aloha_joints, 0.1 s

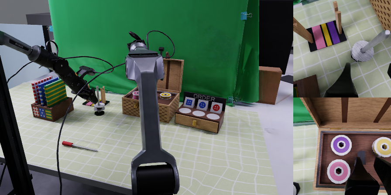R joints 27 130 -120 -19 56 36, 541 -102 136, 54 -3 -84, -6 -100 -1, 27. L joints -22 105 -65 3 20 -3, 421 131 89, 53 -20 -82, -37 -93 -1, 65. Camera -370 -413 490, 87 31 -39, 34 -94 0
[-0.389, 1.829, -1.130, 0.056, 0.350, -0.047, 0.65, 0.466, 2.274, -2.103, -0.326, 0.977, 0.631, 0.27]

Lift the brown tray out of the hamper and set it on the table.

[-0.389, 1.829, -1.130, 0.056, 0.350, -0.047, 0.66, 0.455, 2.304, -2.067, -0.345, 0.921, 0.653, 0.22]
